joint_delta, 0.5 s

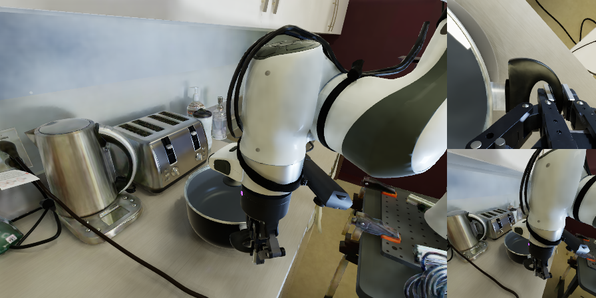R joints 25 18 19 -132 -12 149 10, 374 370 100, 0 0 -100, -69 72 0, 13. Camera 293 627 450, 46 -76 -46, -84 -53 3

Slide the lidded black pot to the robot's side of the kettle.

R526530496549485480529487
